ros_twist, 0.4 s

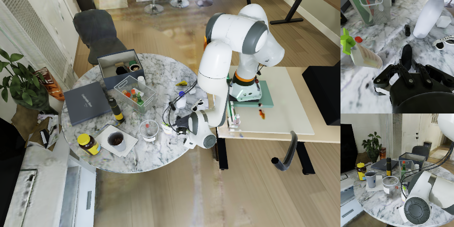R 355 243 19, 35 -61 -71, -87 -50 0, 39. Camera 397 767 967, 3 -54 -84, -100 -6 0

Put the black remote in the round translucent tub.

twist: {linear: {x: 0.000, y: -0.001, z: 0.230}, angular: {x: 0.32, y: 0.19, z: 0.14}}
gripper: {position: 0.000}
